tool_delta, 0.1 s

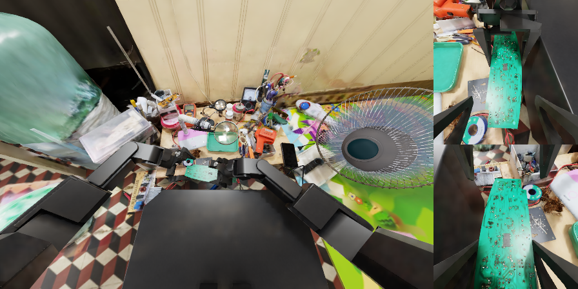R -20 555 161, -73 68 7, 10 1 99, 72. L -114 515 174, 76 65 -7, -8 -1 -100, 92. Base. Camera 646, 0 87 50, 100 0 0

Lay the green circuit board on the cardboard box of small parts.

R503495507504499497488 L500500500500500500499 B500500500
